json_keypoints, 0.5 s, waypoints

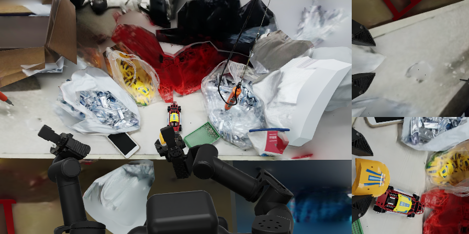R 430 36 77, 60 23 -77, 37 -93 0, 66. L 417 511 58, 29 57 -77, 89 -45 1, 49. Camera 54 6 1374, 34 0 -94, -1 -100 0
{"right": {"points": [358.4, 8.1, 169.1, 414.4, 76.1, 77.1, 445.8, -3.7, 77.2]}, "left": {"points": [382.7, 442.5, 149.9, 448.3, 495.7, 57.8, 386.7, 526.4, 57.5]}}

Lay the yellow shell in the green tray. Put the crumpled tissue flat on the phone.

{"right": {"points": [368.3, -134.1, 167.7, 400.6, -53.9, 75.3, 453.0, -114.7, 75.7]}, "left": {"points": [363.5, 275.0, 148.4, 445.2, 293.7, 56.7, 407.7, 345.5, 56.2]}}
